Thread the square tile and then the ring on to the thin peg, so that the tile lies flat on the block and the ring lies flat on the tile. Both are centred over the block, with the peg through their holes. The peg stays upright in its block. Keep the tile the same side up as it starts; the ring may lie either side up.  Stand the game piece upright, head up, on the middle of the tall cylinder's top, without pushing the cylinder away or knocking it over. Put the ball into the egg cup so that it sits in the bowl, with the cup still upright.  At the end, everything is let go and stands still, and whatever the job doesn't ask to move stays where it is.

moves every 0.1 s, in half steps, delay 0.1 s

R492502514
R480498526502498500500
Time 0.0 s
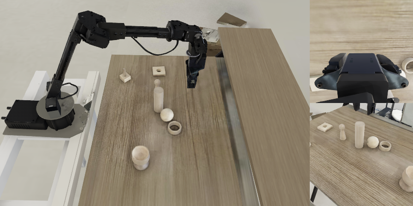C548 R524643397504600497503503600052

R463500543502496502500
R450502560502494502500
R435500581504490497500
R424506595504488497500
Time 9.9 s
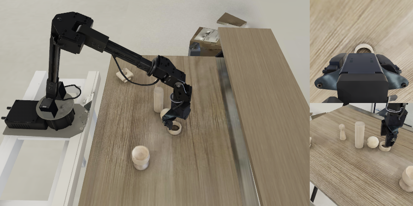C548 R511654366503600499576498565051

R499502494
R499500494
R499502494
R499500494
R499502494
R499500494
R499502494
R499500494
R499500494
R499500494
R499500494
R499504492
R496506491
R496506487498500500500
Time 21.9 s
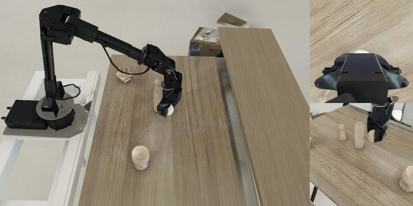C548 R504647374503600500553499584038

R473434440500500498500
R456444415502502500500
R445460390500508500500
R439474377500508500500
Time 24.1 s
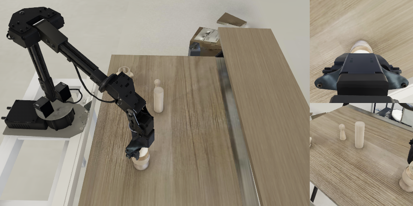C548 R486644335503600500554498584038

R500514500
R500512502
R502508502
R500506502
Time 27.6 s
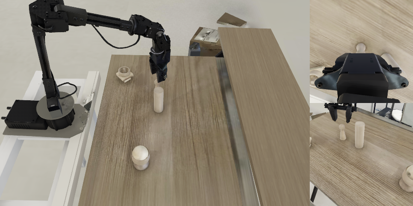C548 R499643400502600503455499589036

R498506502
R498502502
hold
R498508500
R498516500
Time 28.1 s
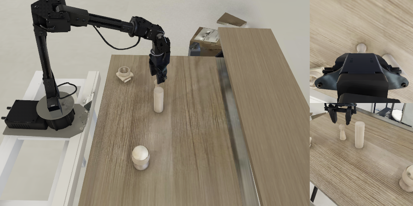C548 R499644400502600503455499589036

R498526500
R500530502
R498532502
R498530502
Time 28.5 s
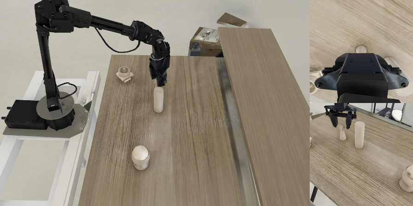C548 R499649400502600502455499589036

R498524502
R498516502
R498508502500500500475
R498504502500500500475
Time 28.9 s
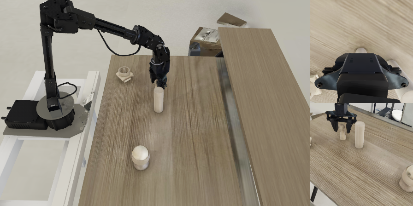C548 R499653400502600502455499589025

R500502502500498500486
R498502502500498500492
R498502502500498500492
R498502502500498500492
R504482501502500498490
R511462504501498494490
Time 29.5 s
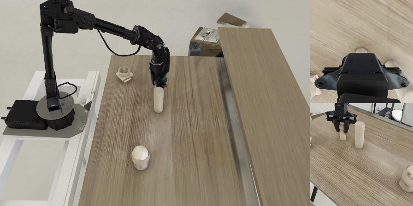C548 R499653400502600502455499589019

R513436494501506494490
R511416484499514494490
R507392472499524494490
R501378463500532498490
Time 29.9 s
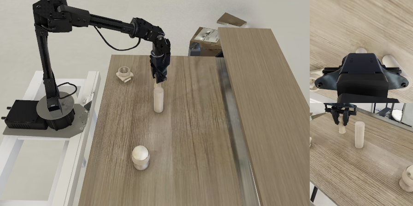C548 R498640399501600502460499592019

R505392440499534496490
R508412421501534492490
R504452420499528496490
R501478427500522498490
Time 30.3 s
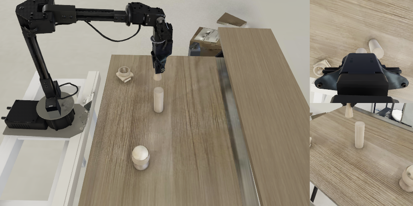C548 R499625388502600502480499598019

R502504455500516500490
R504520479502512500490
R503516493
R501504496
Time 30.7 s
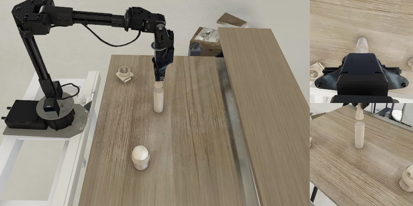C548 R499626382502600502487499599019

hold
hold
hold
hold
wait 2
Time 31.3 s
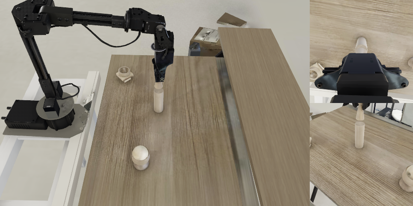C548 R499626382502600502488499599019

hold
R500506502500498500490
R498512502502496500490
R496512501
R498512500
R500514500
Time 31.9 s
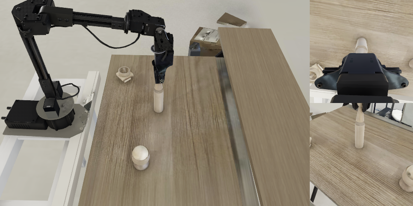C548 R499628382503600502488498599019

R500514500
R498512502
R498512502
R498510502
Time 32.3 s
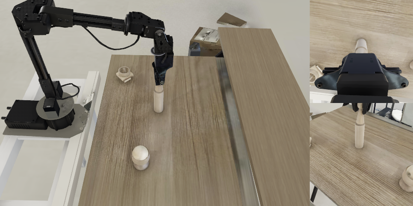C548 R499629382503600502488498599019

R498508500
R498504502
R500504502
hold
R498504502
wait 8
R500500500498498500525
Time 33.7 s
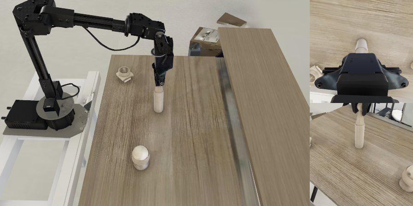C548 R499630382503600502488498599019

R500500500500500500525
R500502500500500500517
hold
hold
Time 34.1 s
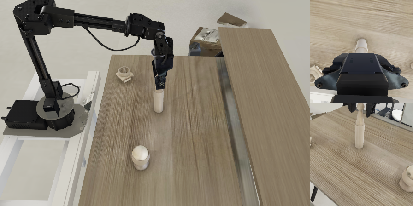C548 R499630382502600502488498599043

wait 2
R502484500499500496500
R506468499501500494500
R504456497499500496500
R505448495
R499444494497500496500
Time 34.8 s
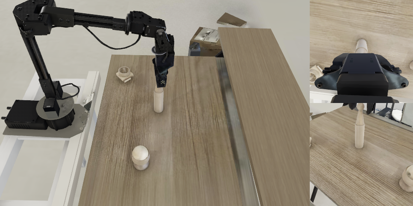C548 R499626382503600502487498599043

R497446494498500498500
R497456496
R501466496
R501478496
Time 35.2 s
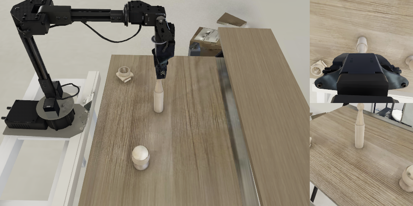C548 R499620382502600503487498599043

R501484496
R499488494
R499490496
R499488496
R499488496
R499490494
R499490496
R499488496
R499488496
R499490496
R499488496
R499488496
R499490496
R499488496
R499488496
R499488496
R499490496
R499490496
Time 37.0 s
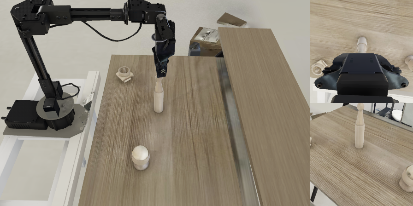C548 R499619382502600502487498599043

R499492496
R499492496
R499492496
R499492496
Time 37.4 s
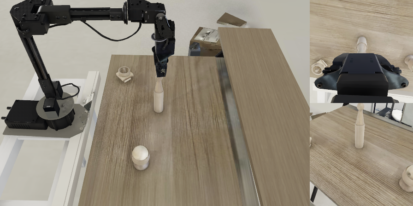C548 R499619382503600502487498599043

done
